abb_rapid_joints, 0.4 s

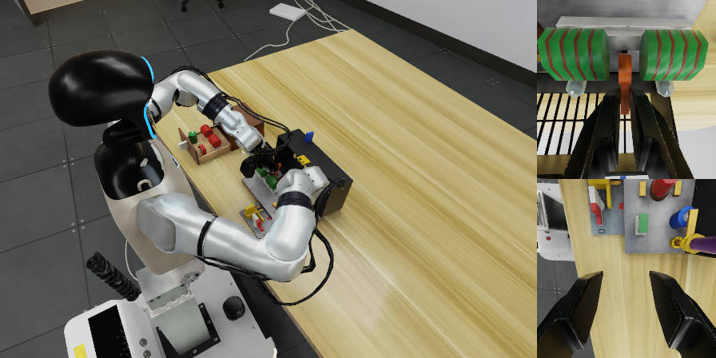R joints -72 -63 71 -15 28 48 64, 267 -114 122, -2 27 -96, 100 3 -1, 43. L joints -77 45 -96 -3 40 -6 -56, 334 78 69, 47 1 -88, -4 100 -1, 7. Camera -16 -480 790, 33 56 -76, 86 -51 0
T_ROB_R: MoveAbsJ [-72.2,-63.4,70.9,-14.7,28.0,48.0,63.9], vmax, fine, tool0;
T_ROB_R: g_MoveTo 43.1;
T_ROB_L: MoveAbsJ [-77.0,45.0,-95.6,-2.8,40.0,-6.0,-55.6], vmax, fine, tool0;
T_ROB_L: g_MoveTo 7.0;

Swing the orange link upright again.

T_ROB_R: g_MoveTo 43.3;
T_ROB_L: MoveAbsJ [-72.8,48.6,-97.4,-21.7,52.5,11.0,-65.6], vmax, fine, tool0;
T_ROB_L: g_MoveTo 0.0;
